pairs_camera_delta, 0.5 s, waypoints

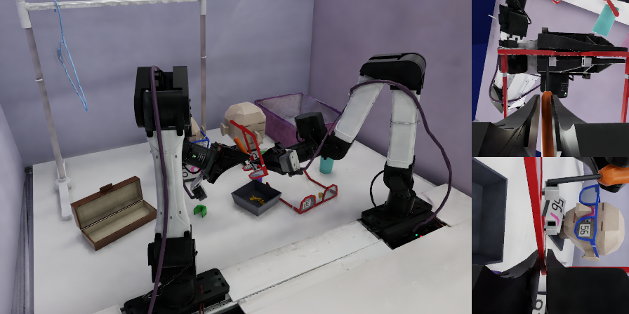R 57 23 1013, -94 33 -4, -31 -92 -23, 4. L 18 5 929, 91 34 23, -19 -15 97, 12. Camera 610, 1 -87 -49

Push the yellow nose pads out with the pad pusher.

R: position x=+0 y=+1 z=-1 rotation rx=-0.4 ry=-0.6 rz=+0.2 grip=-4 | L: position x=+2 y=+5 z=-20 rotation rx=+1.0 ry=-0.1 rz=+0.4 grip=-12
